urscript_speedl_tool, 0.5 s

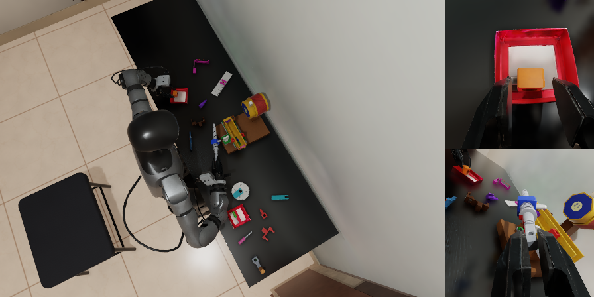R -27 1132 279, -7 2 100, 79 -60 7, 10. L -238 1228 629, 73 68 -7, -8 -1 -100, 36. Camera 1257, 0 96 28, 100 0 0

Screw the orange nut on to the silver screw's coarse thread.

speedl(in_tool([0.000, 0.000, 0.000, 0.00, 0.00, 0.00]), a=5) # right
rq_move(255) # right
speedl(in_tool([0.000, 0.001, -0.001, 0.00, 0.00, 0.00]), a=5) # left
rq_move(138) # left
